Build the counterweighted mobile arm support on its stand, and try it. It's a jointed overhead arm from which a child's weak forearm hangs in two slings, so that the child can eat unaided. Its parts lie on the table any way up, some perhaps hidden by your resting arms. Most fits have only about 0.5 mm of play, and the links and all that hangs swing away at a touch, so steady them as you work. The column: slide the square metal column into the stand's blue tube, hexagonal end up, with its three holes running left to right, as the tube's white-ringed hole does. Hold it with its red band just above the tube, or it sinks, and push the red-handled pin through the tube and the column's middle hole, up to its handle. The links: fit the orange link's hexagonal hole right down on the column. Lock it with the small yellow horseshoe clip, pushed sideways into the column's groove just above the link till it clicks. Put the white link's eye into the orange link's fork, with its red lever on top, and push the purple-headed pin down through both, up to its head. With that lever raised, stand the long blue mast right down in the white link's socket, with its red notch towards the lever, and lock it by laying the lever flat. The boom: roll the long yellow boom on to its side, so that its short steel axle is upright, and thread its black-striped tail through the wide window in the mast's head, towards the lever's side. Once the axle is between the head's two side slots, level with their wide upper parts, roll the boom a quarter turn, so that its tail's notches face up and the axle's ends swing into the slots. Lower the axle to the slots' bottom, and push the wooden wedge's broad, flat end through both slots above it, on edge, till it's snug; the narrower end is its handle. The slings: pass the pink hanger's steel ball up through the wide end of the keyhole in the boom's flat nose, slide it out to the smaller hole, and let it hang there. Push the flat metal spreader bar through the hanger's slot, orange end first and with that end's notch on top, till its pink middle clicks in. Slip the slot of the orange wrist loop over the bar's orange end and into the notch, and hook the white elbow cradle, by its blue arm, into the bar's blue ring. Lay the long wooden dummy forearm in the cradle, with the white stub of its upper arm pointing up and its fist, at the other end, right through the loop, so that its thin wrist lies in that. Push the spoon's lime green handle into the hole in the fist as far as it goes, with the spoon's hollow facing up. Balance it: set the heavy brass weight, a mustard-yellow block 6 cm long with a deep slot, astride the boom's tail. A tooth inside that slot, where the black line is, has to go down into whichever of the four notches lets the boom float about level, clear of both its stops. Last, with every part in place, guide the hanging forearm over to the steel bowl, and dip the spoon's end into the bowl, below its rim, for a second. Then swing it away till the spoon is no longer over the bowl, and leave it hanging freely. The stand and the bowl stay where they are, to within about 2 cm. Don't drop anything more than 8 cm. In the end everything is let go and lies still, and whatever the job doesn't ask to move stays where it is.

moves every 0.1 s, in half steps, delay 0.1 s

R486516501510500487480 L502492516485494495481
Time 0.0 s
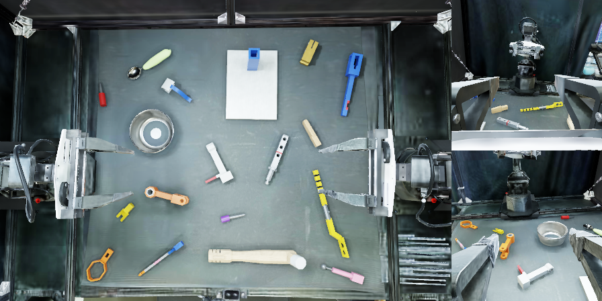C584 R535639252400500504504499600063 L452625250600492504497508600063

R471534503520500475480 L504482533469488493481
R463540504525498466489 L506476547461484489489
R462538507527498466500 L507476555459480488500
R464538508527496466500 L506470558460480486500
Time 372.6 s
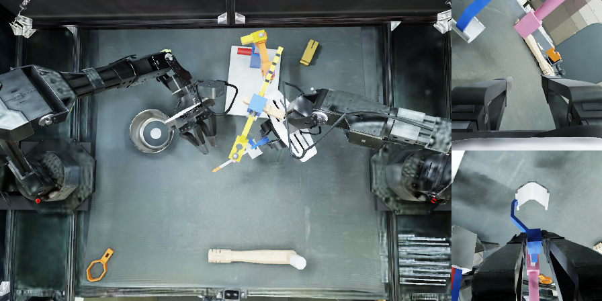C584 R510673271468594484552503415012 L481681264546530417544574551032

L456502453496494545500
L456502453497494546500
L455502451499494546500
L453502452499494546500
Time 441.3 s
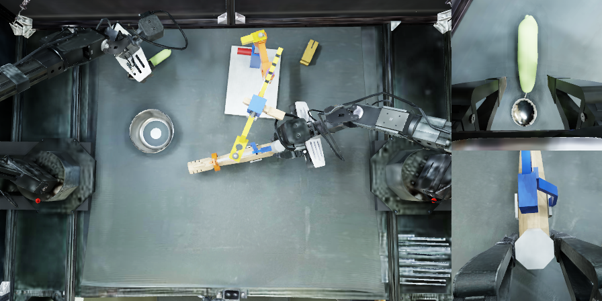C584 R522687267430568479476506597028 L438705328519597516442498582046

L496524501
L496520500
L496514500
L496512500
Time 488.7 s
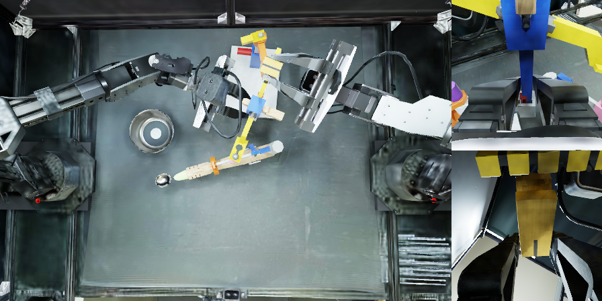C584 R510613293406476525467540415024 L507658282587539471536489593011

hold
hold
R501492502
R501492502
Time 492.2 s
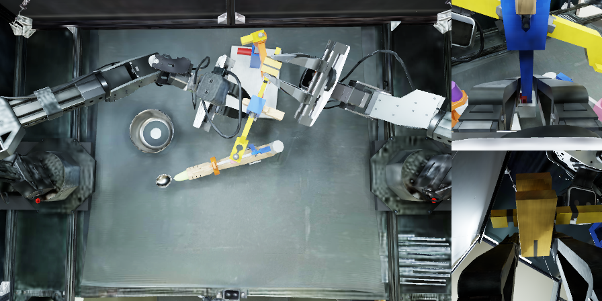C584 R512624297406477524468542415024 L507658282587539471536489593011

hold
hold
hold
R502502506
R503504507
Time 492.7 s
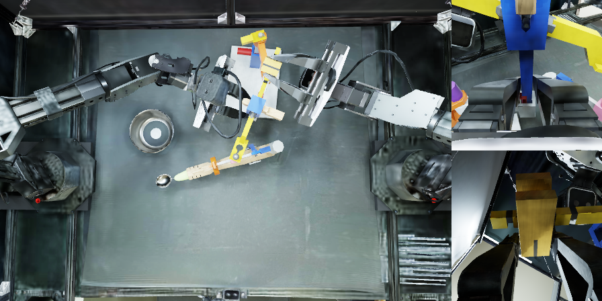C584 R512624297406477524468542415024 L507658282587539471536489593011

R504506509
R504510509
R503508507
R502510506
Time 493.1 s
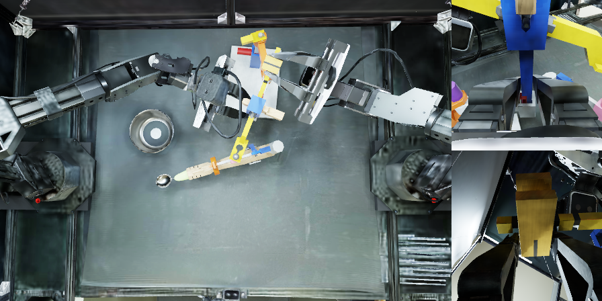C584 R512625299406477524468543415024 L507658282587539471536489593011

R501508504
R500510504
R501508504
R501508504
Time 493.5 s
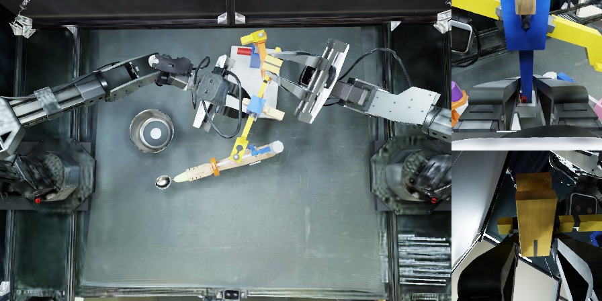C584 R512626299406476524468543415024 L507658282587539471536489593011

R501506504
R501506502
R501506504
R501506504
R501506504
R501506504
R501506502
R501506502
R500504504
R499504503
R499504503
R500510504492500501490
R500514504484500502490
R500518506478502504490
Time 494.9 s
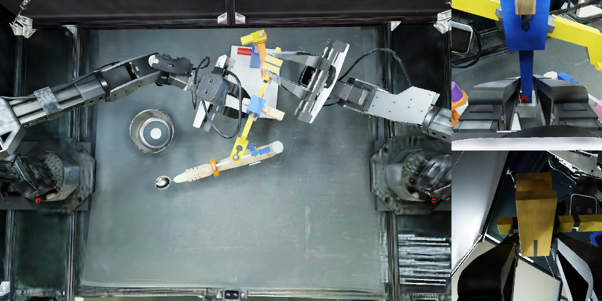C584 R513626299406476524468540414024 L507658282587539471536489593011

R501518504477500507490
R502520506477500507490
R501520504477500507490
R500520504477500507490
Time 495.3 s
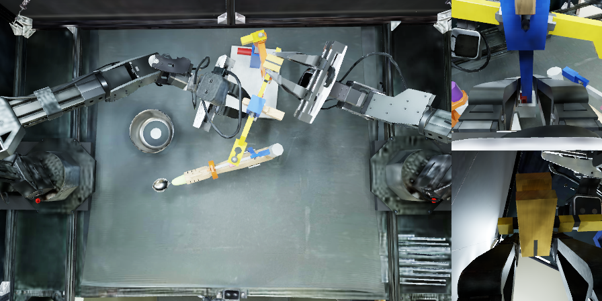C584 R513629301407476528465528410024 L507658282587539471536489593011

R500520504477498507490
R500522504477498507490
R501522502477500507490
R500516500484500504490
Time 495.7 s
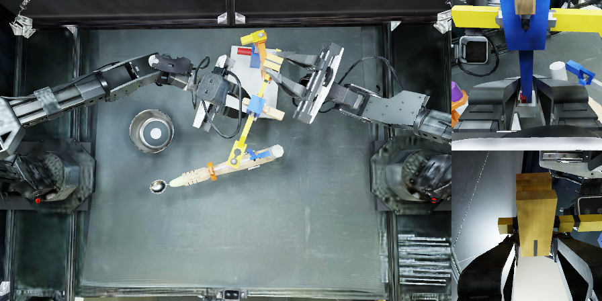C584 R514631302408475531464515408024 L507658282587539471536489593011

R499516498486500503490
R499516498484498504490
R497516499484498504490
R497512497488498503490
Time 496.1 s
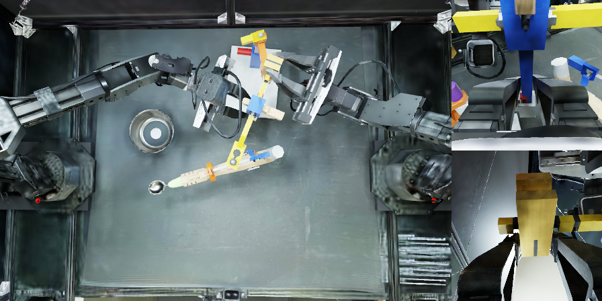C584 R514633303409475534464506407024 L507658282587539471536489593011

R499508496494498502490
R498506494
R499508496
R499506496
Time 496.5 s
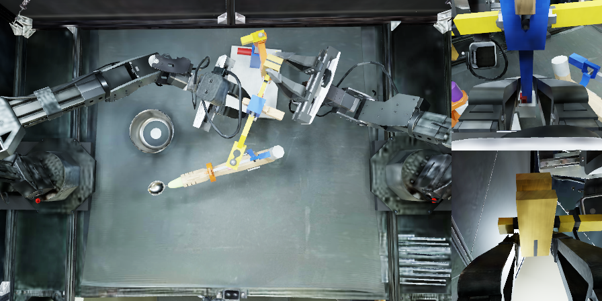C584 R514634303410474534464503407024 L507658282587539471536489593011

R499506496
R498506494
R498506494
R496506495
R499506496
R499506496
R498506494
R498506494
R498506494
R497506493
R496506489
R493504488
R492504486
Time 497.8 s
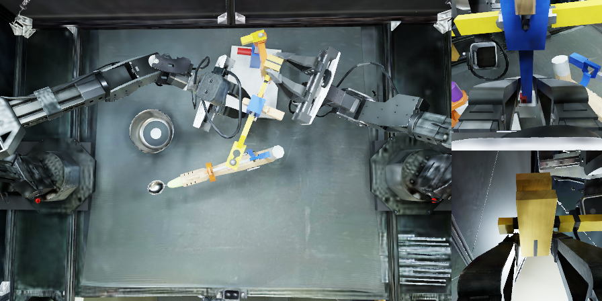C584 R514634303410474535464502407024 L507658282587539471536489593011

R492504484
R492504484
R492504486
R496506489
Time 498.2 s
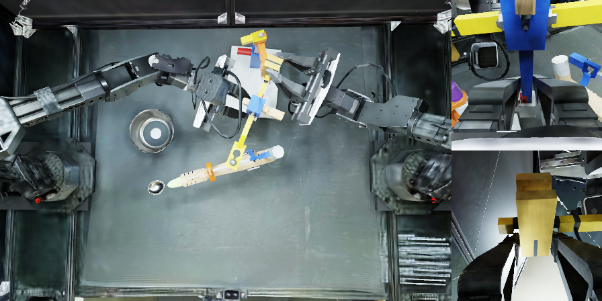C584 R514634303410474536463501407024 L507658282587539471536489593011

R497506493
R496506495
R497506497
R499506496
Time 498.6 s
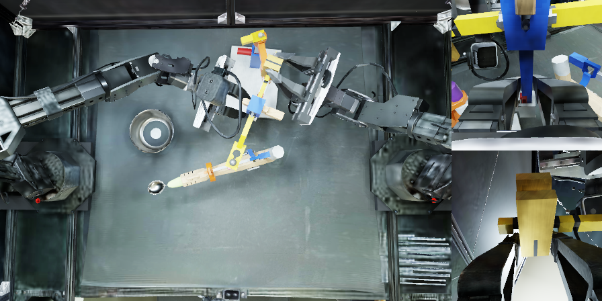C584 R514634303410474535463502407024 L507658282587539471536489593011

R497506497
R497506497
R497504497
R497504497
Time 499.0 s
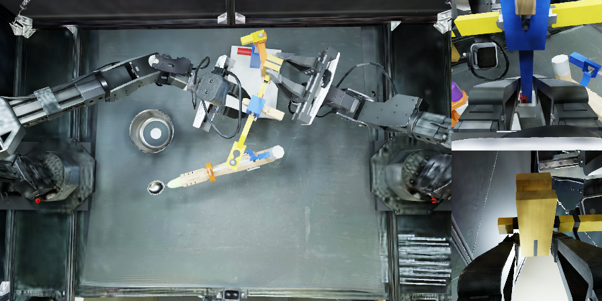C584 R514634303410474534464502407024 L507658282587539471536489593011

R497504497
R497504497
R497504497
R497506497
R497504497
R499504498
R499504498
R497504497
R497504499
R495504493 L501500502
R494504491 L502500506
R493504488 L503500507
R493502483 L504502509
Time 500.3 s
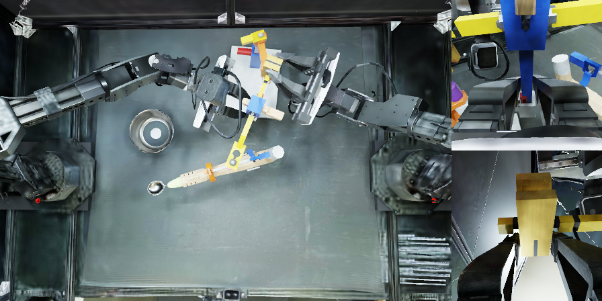C584 R514635303410474535464501407024 L507658282587539471536489593011

R493504481 L505500513
R492502480 L507500512
R491502478 L508500514
R490502474 L508500514
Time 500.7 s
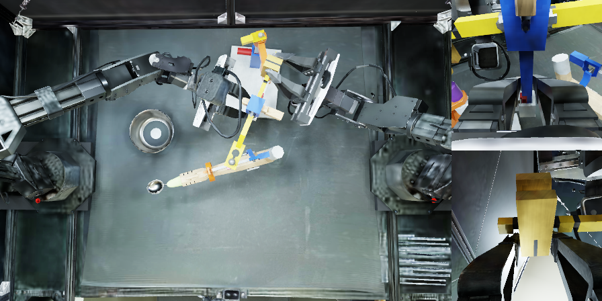C584 R514635303411474536462501407024 L507658282587540470537489592011

R490500476 L507500512
R490500476501494497490 L505500513
R493502481501494497490 L503500507
R494504485501494497490 L503498503
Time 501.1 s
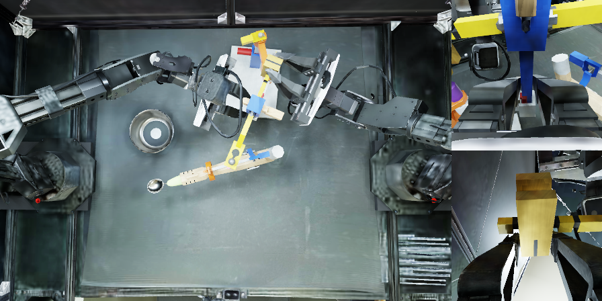C584 R514635303411474537461500408024 L507658282587540470537489592011

R496504491501494497490 L502498499
R499506496501494497490 L499500496
R499504498
R499502498 L497498497
